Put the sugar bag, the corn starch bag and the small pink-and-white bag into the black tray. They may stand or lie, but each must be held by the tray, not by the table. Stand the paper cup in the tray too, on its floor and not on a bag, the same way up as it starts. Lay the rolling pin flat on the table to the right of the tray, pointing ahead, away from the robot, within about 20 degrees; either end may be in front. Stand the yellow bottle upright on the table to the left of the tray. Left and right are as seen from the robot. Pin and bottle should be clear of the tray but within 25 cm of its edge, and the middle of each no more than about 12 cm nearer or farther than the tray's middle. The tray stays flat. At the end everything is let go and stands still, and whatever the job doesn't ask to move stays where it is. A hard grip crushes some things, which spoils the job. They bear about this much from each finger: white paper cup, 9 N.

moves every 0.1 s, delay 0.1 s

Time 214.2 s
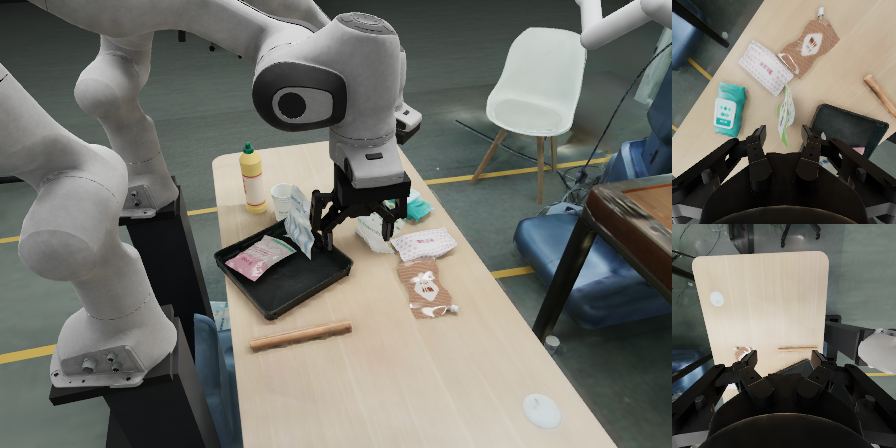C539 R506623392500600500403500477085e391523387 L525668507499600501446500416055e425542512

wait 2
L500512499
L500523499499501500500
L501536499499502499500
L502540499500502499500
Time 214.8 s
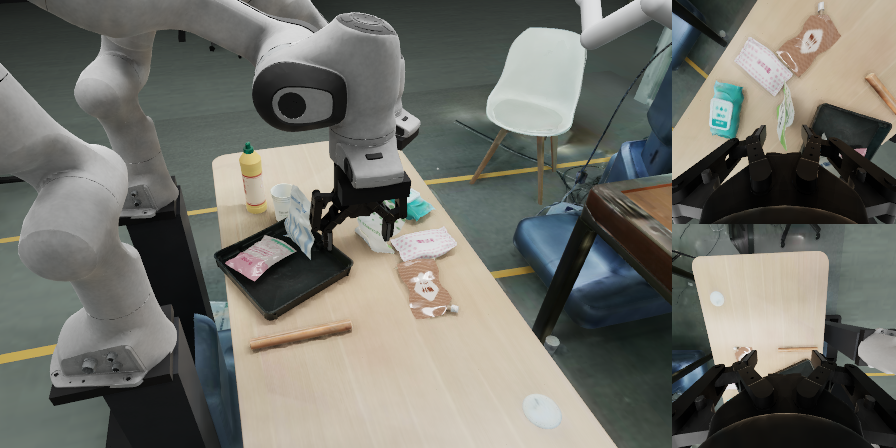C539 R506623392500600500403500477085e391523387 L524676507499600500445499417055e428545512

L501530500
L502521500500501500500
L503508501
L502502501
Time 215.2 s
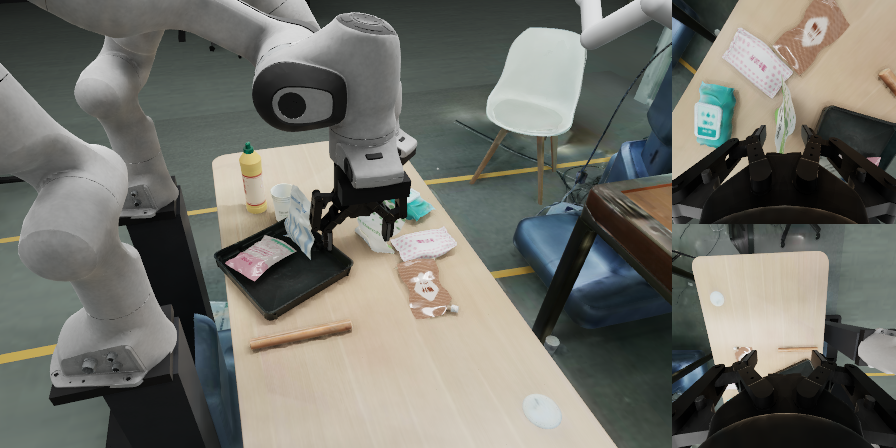C539 R506623392500600500403500477085e391523387 L524685507499600500444499417055e432549512

hold
hold
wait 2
L501501500500501500460
L501500500500500500460
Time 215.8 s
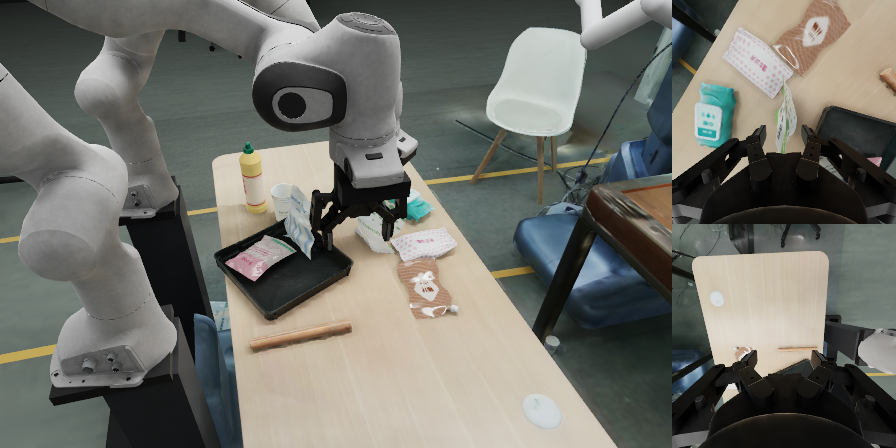C539 R506623392500600500403500477085e391523387 L524685507499600500443499418052e433550512

L501500500500500500460
L500501500501500500460
L500501500501500500467
L500501501500500500476
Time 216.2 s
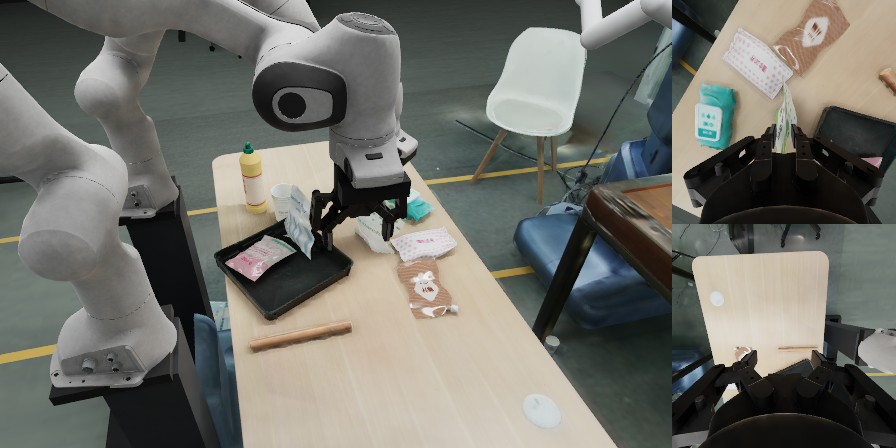C539 R506623392500600500403500477085e391523387 L524685506499600500443499418019e433550512

L501500501500500500485
L500500501500500500488
L500500499500500500488
L500500499500500500488
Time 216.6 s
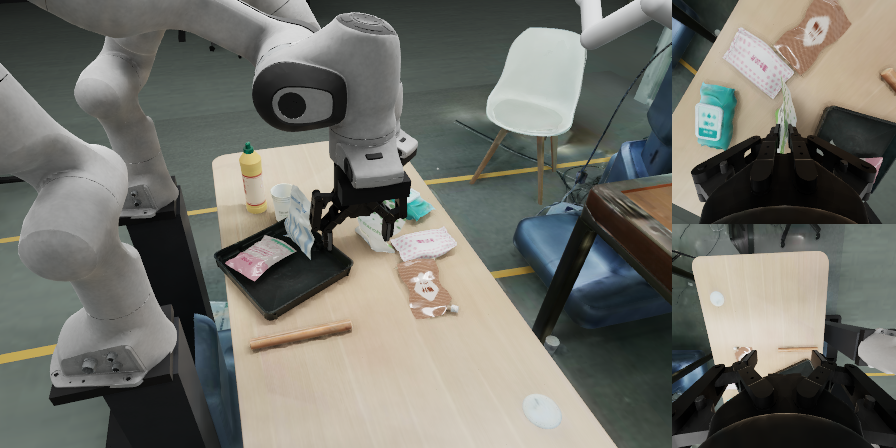C539 R506623392500600500403500477085e391523387 L524685507499600500443500418012e432549512

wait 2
L500489500
L500479499
L495465487500506500490
L490460475500512500490
L484469456500518500490
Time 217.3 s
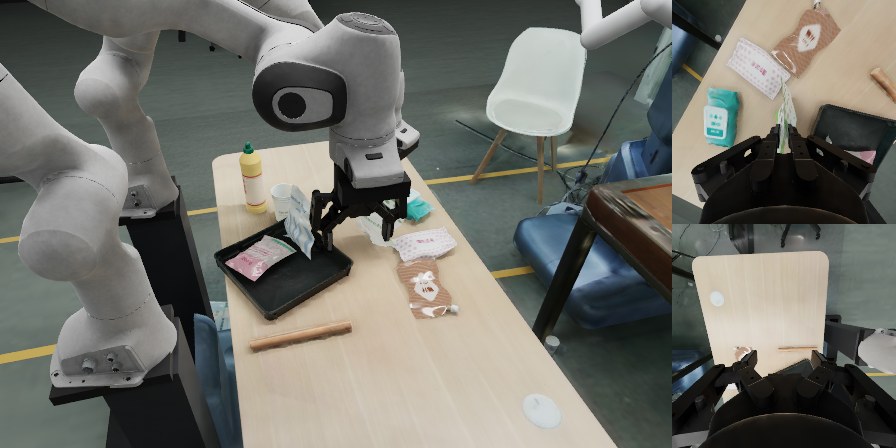C539 R506623392500600500403500477085e391523387 L523674502500600500436500423012e428545511

L482479447500522500490
L479490443500523500490
L477493445500522500490
L469493453500524500490
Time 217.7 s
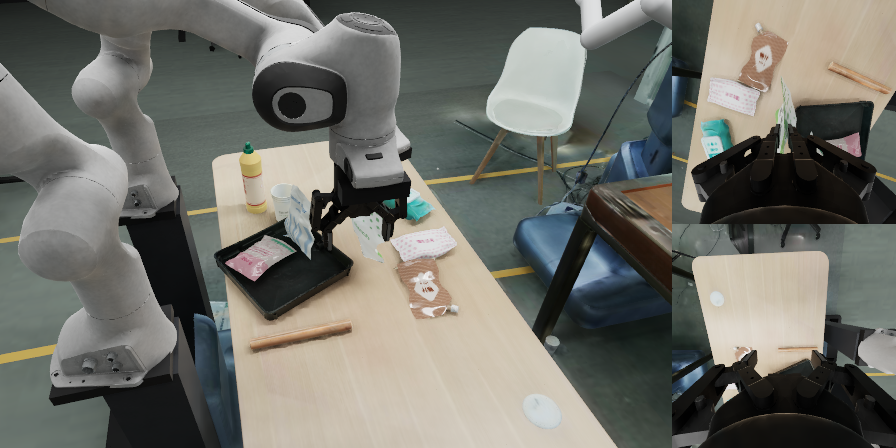C539 R506623392500600500403500477085e391523387 L515668478499600500415500448012e421539506

L461492457500527500490
L449492471500528499490
L443492481500528499490
L439493497500525499490
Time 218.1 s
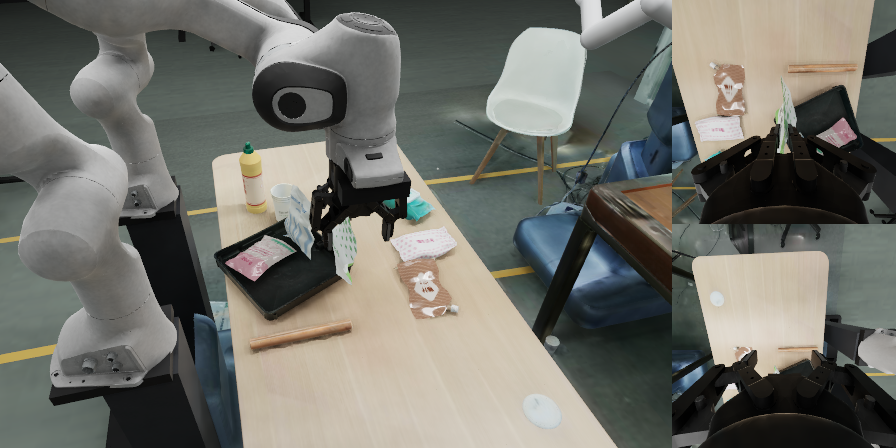C539 R506623392500600500403500477085e391523387 L496666463500600500401500487012e411533503

L438493503499521500490
L441496507499519500490
L442499507499519500490
L457505505499518499490
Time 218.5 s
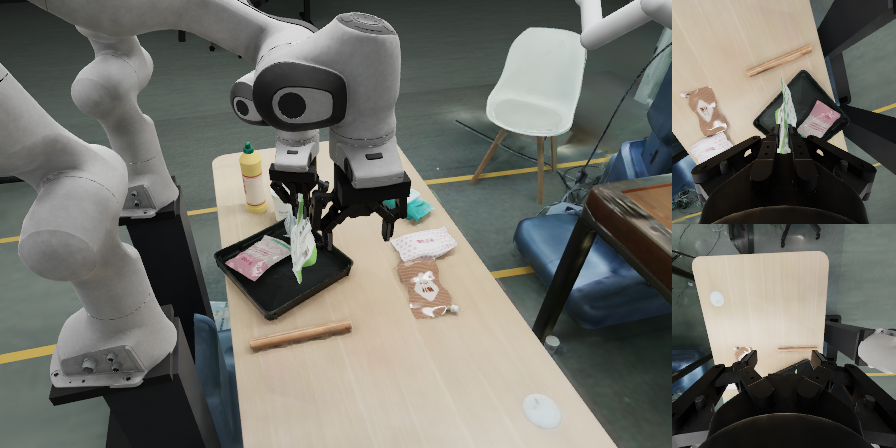C539 R506623392500600500403500477085e391523387 L472665465499600500402499518012e395526504

L468508504499517499490
L486512502500509499490
L494514501
L501509500
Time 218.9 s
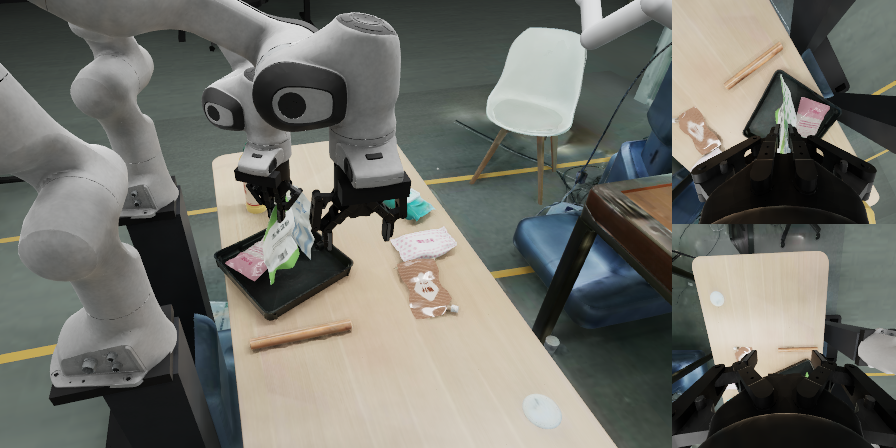C539 R506623392500600500403500477085e391523387 L463669465500600500405500532012e390524503

L501504501
L502498501
L501497501
L500499501
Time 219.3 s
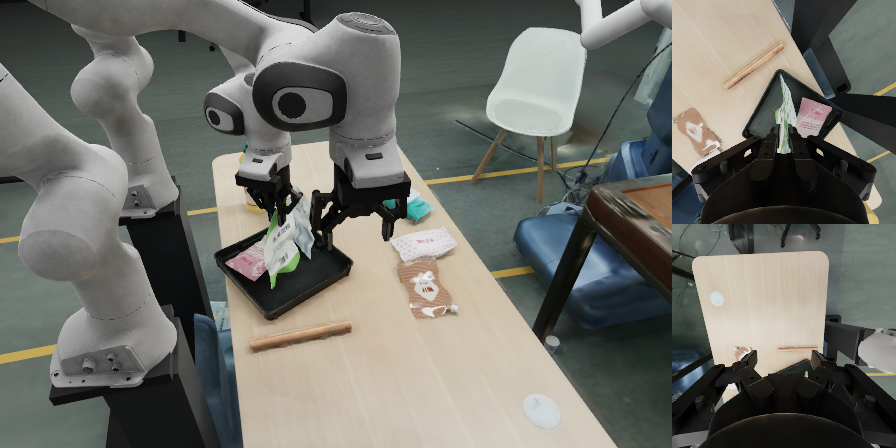C539 R506623392500600500403500477085e391523387 L463670465500600500405500531011e392525503

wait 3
L500507501
L500516501
L501525500
L502527499
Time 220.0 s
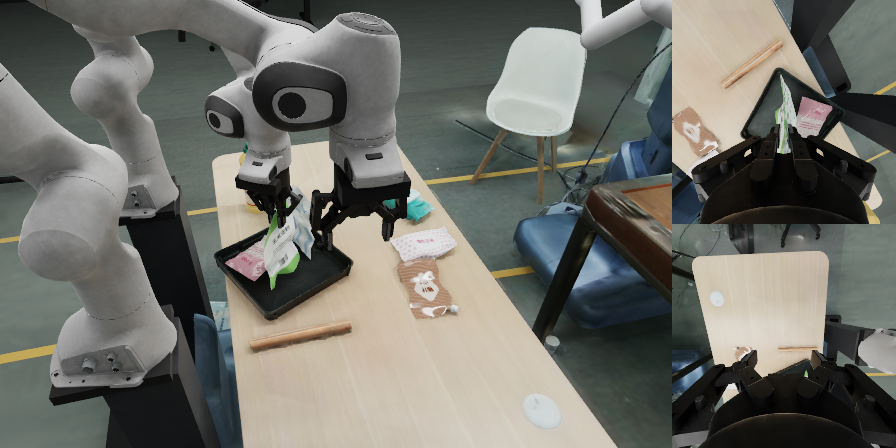C539 R506623392500600500403500477085e391523387 L463675466500600500405500532011e396526503

L502521499
L502516499
L501512499
L501512499
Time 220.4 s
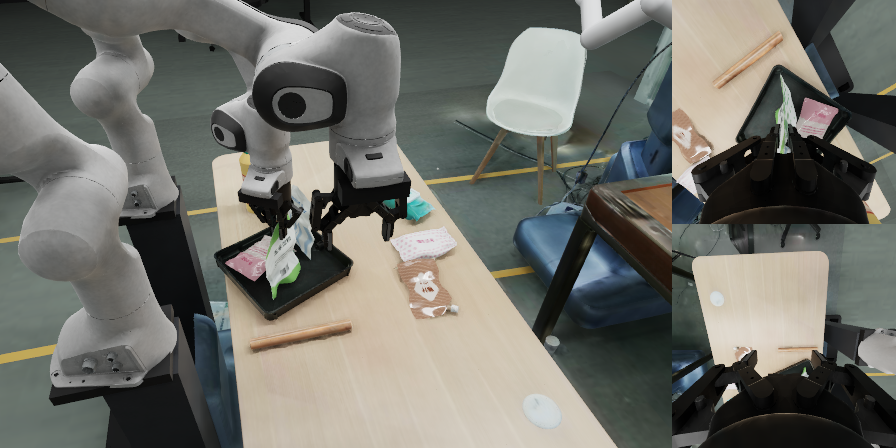C539 R506623392500600500403500477085e391523387 L463682466500600500405500532011e404529503

L501508499
L501503498
hold
hold
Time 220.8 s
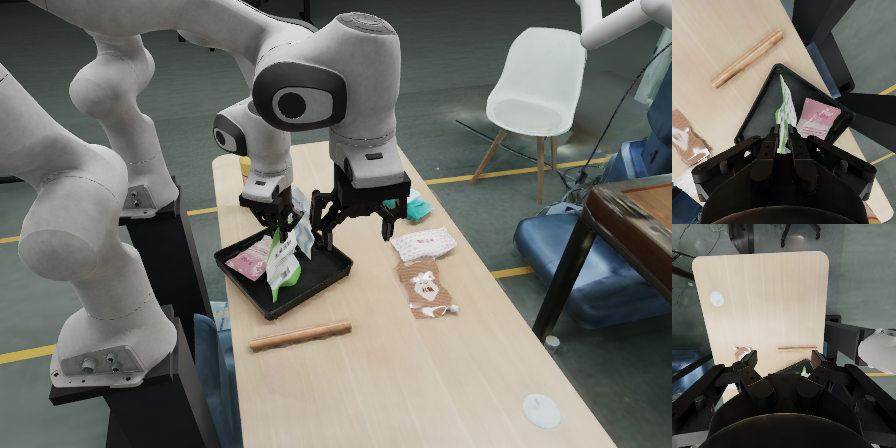C539 R506623392500600500403500477085e391523387 L463684466500600500405500532011e406530502

hold
hold
L500501499500500500540
L500501500500500500540
L500501500500500500540
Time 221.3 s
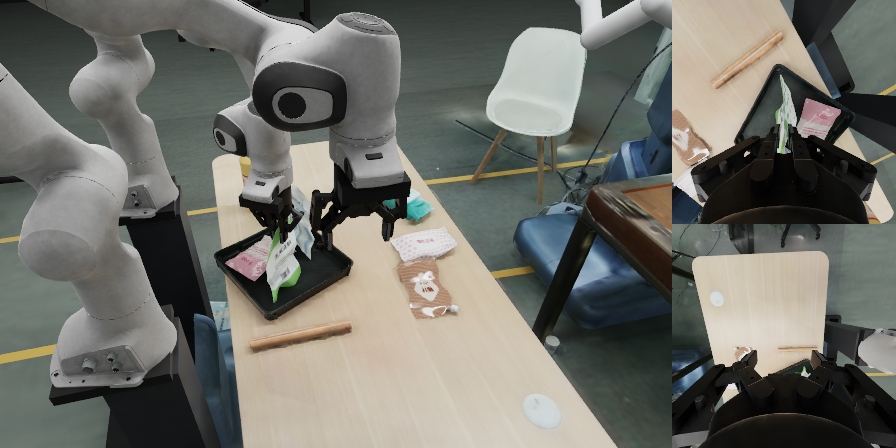C539 R506623392500600500403500477085e391523387 L463684466500600500405500531021e406530502

L500501501500500501534
L500501500500500501525
L500500500500500500516
L499500500499500500507
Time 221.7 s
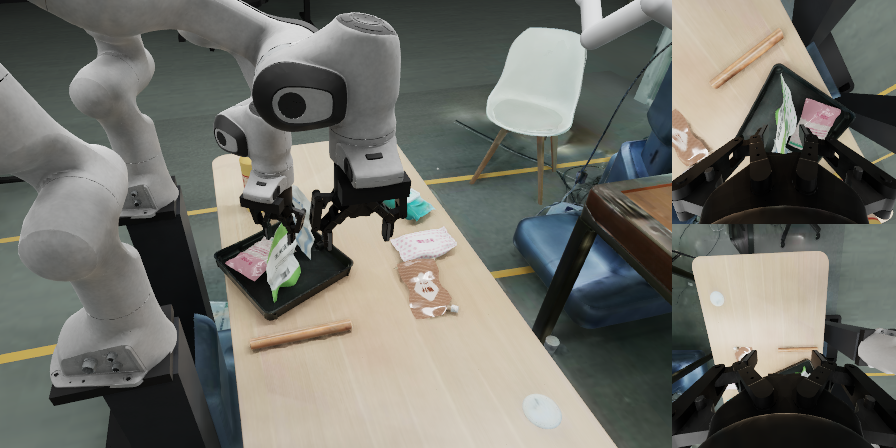C539 R506623392500600500403500477085e391523387 L464684466500600500405500531055e407531502

L499500500
hold
hold
hold
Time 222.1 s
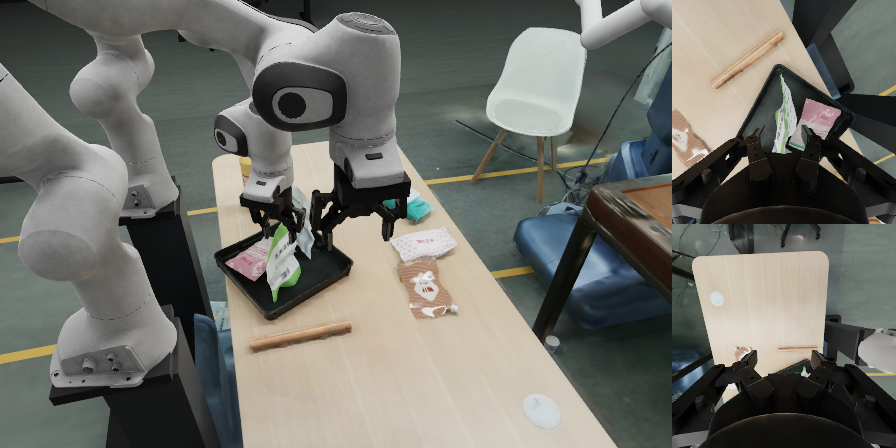C539 R506623392500600500403500477085e391523387 L463684466500600500405500531054e406530503

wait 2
L500488500500500500530
L500477500500500500530
L500461512499501501528
L499455524497501502519
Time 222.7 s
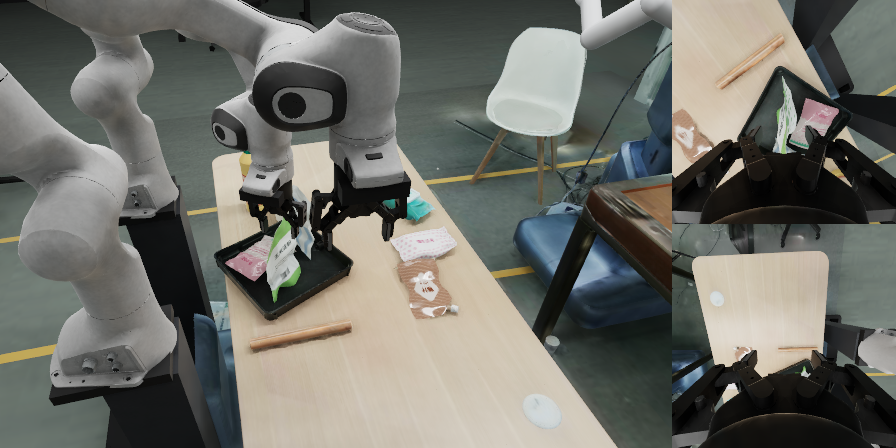C539 R506623392500600500403500477085e391523387 L464678466500600499405500532070e401528503

L500475547491503503510
L501497559488504504500
L501516568486504505500
L505515567487504505500
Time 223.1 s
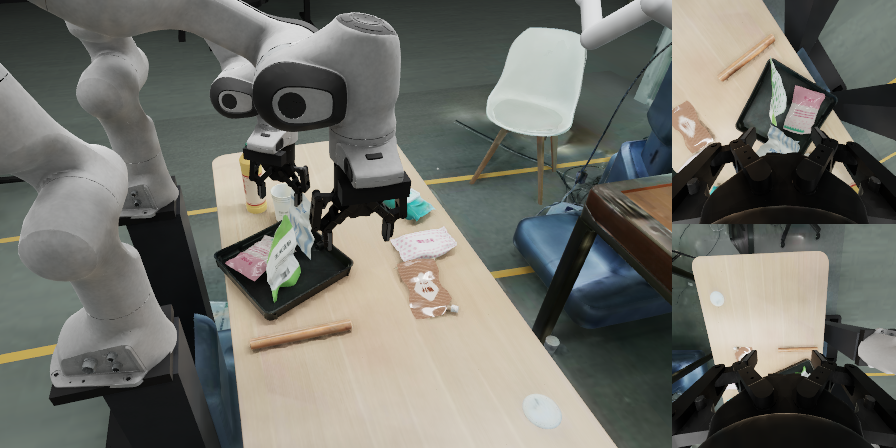C539 R506623392500600500403500477085e391523387 L463670485495599488406500535085e388524507

L505510560488505505500
L505510559488505505500
L504512564488504505500
L504513564488504505500
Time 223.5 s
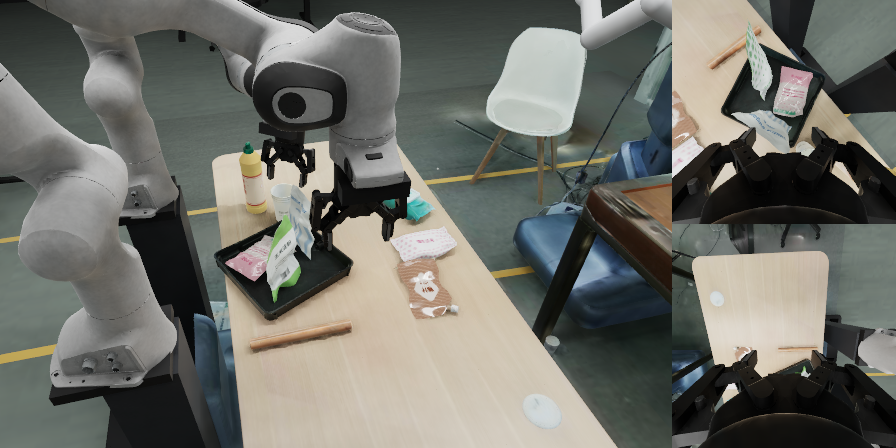C539 R506623392500600500403500477085e391523387 L464675515486594469409500541085e399527518

L505513562489504505500
L505515562490504506500
L504521559490504506500
L503527555489504507500
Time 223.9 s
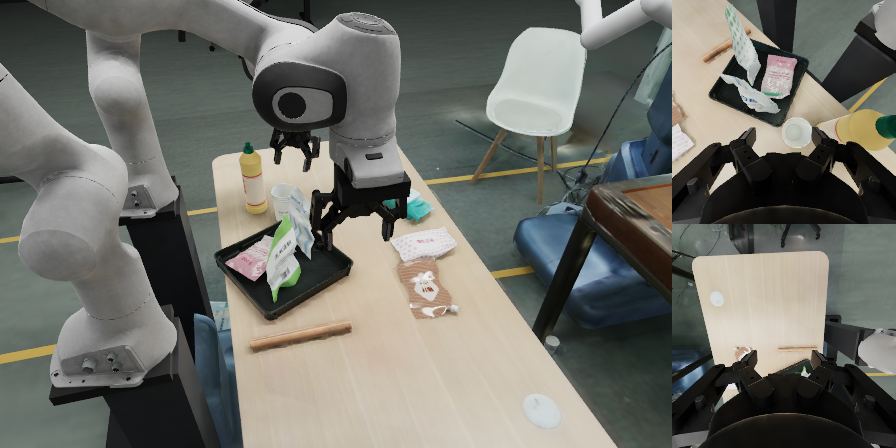C539 R506623392500600500403500477085e391523387 L465681540478587456411500546085e412536531

L503533537489504507500
L503535524490505507500
L503528508493504504500
L502521503496502503500
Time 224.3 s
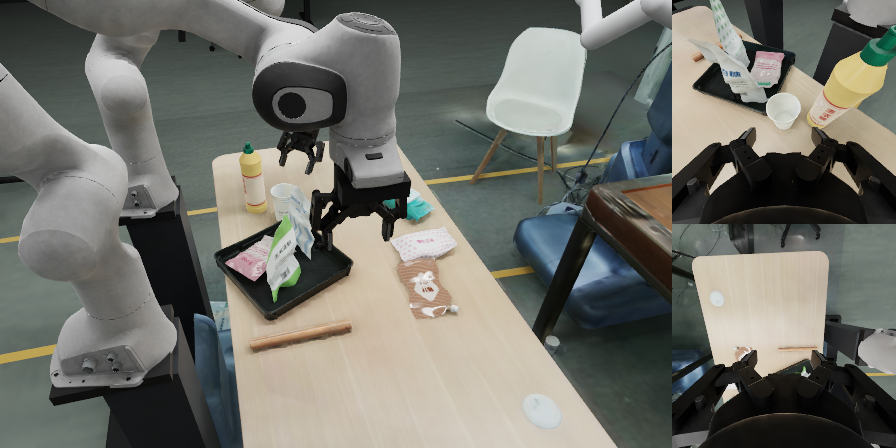C539 R506623392500600500403500477085e391523387 L466695551468577446414500551085e424549543

L500509501
L500503501
hold
hold
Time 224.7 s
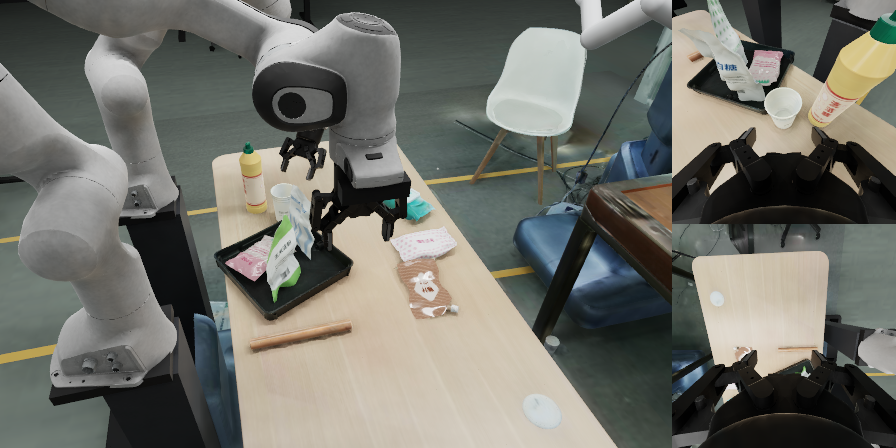C539 R506623392500600500403500477085e391523387 L466697551467576445414500551085e427553545

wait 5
L496508495
L493516489
L490526482
L489530479
L490528480
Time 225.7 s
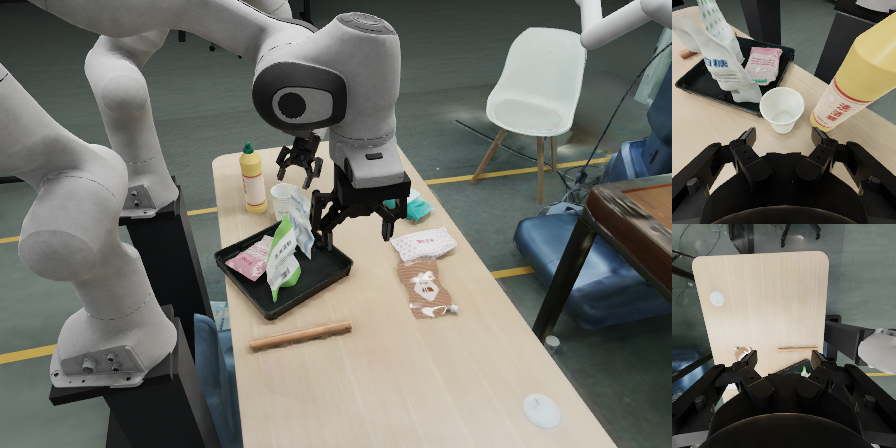C539 R506623392500600500403500477085e391523387 L462705545466576445414499552085e429556546

L490525482
L494518487
L495513491
L498506496
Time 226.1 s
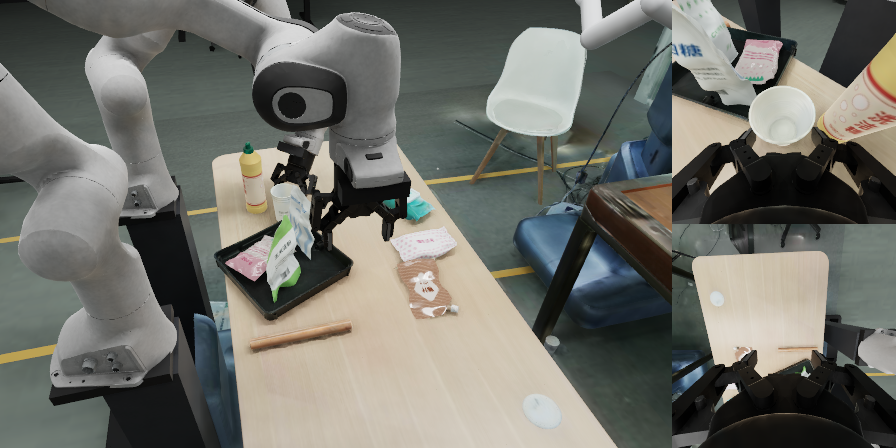C539 R506623392500600500403500477085e391523387 L458714539466576445414499552085e432559546

L500502499
hold
hold
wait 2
L500500500500500499481
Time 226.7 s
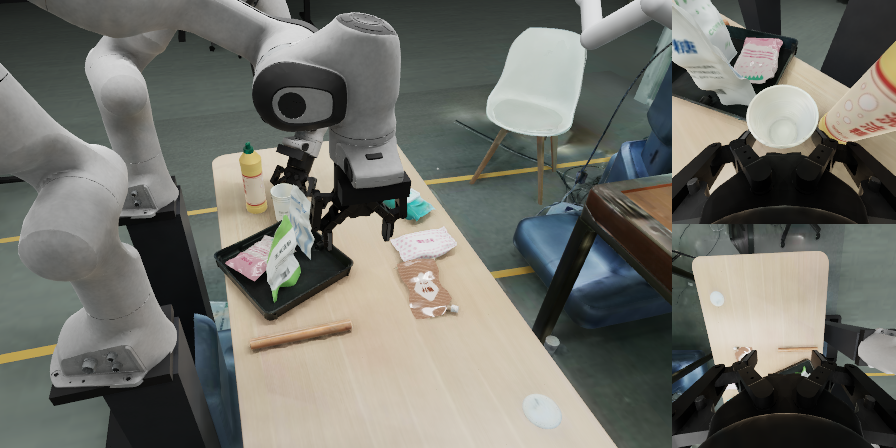C539 R506623392500600500403500477085e391523387 L458714539467576445414500551085e432560546

L500499500500500500481
L499499500500500500484
L500499500500500500493
hold
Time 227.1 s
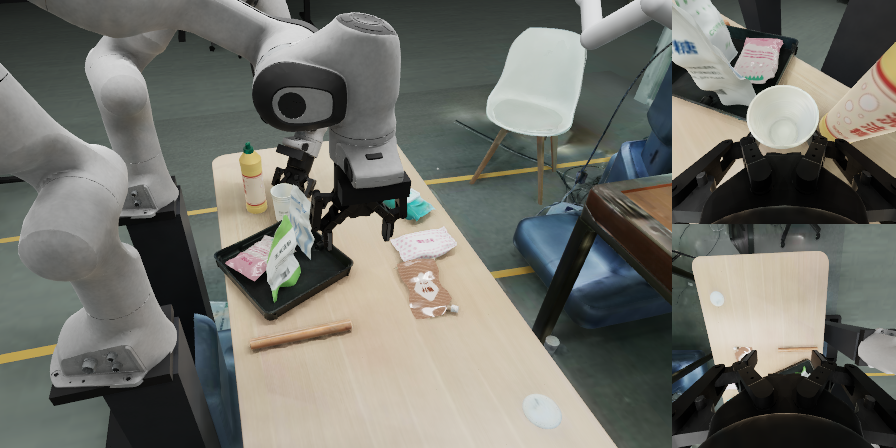C539 R506623392500600500403500477085e391523387 L458714539467576445414500551066e432560546

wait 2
L500491500
L500483500
L500473500
L499471500
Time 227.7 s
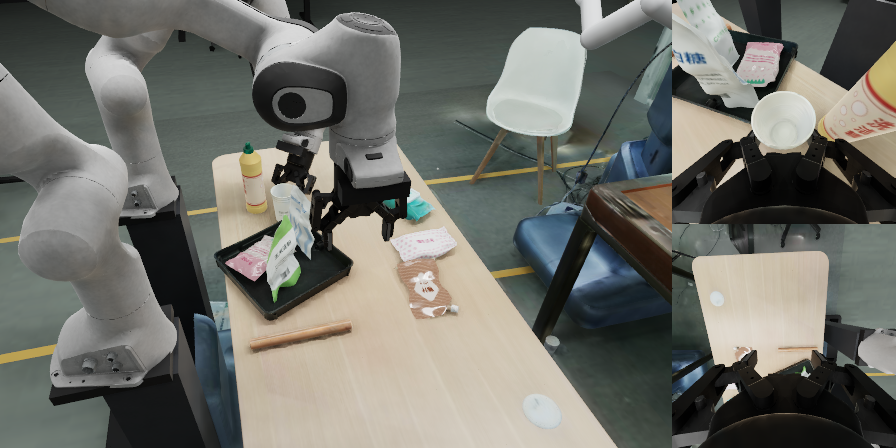C539 R506623392500600500403500477085e391523387 L459708539467577445414500551066e429555544

L499461500
L499450500
L499438500
L498435500
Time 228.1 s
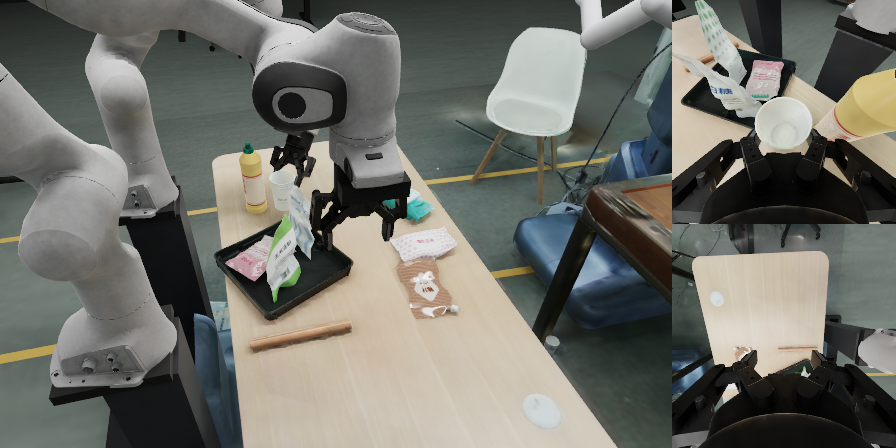C539 R506623392500600500403500477085e391523387 L459688539467577445414501551066e419543539

L501438494
L504440489
L511447474500505501500
L516453464500511501500
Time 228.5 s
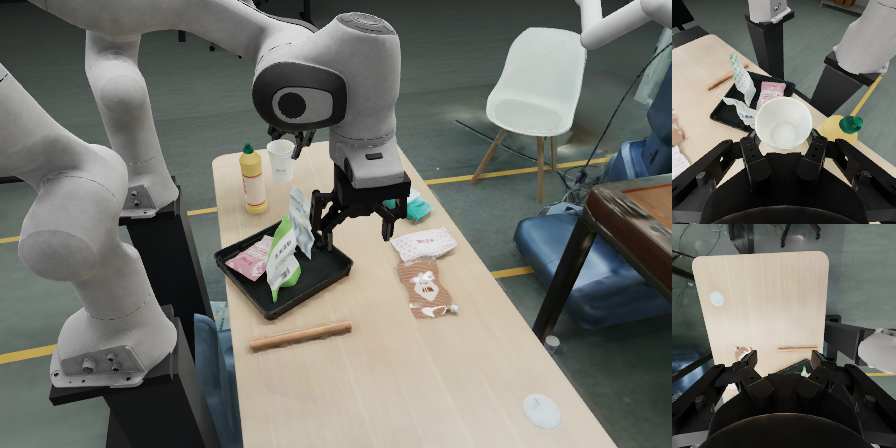C539 R506623392500600500403500477085e391523387 L461663534466577445415501553066e407532530

L523470452501515501500
L527481448501517501500
L526491446500517501500
L528494446500516501500
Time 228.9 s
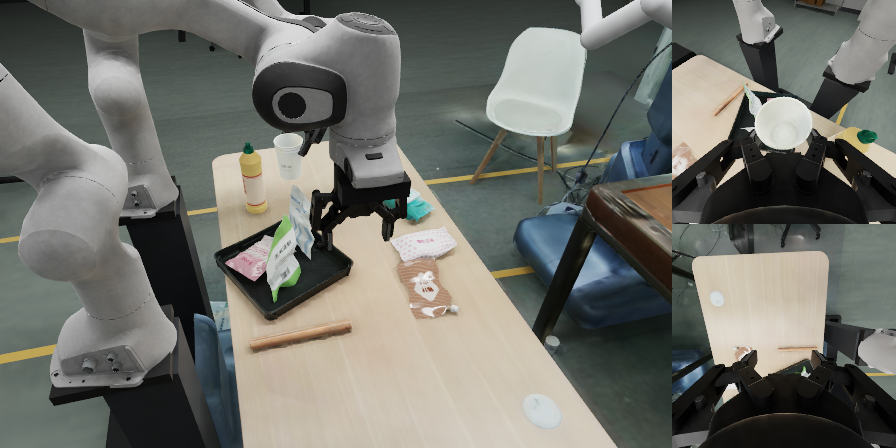C539 R506623392500600500403500477085e391523387 L469654515455577454429501570066e406530523

L529497447500515500500
L529498447500516501500
L527512449501517501500
L527525453501517501500
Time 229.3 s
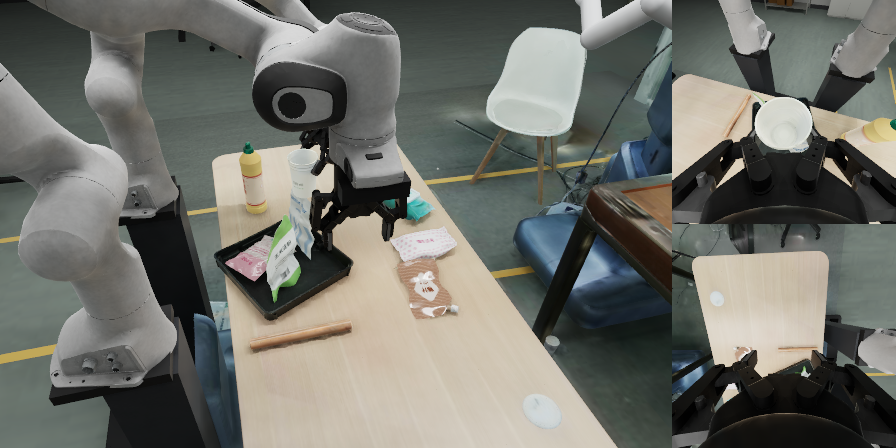C539 R506623392500600500403500477085e391523387 L482653490445577468451501587066e418538518

L520546467500510501500
L514556479
L507561495
L503559500
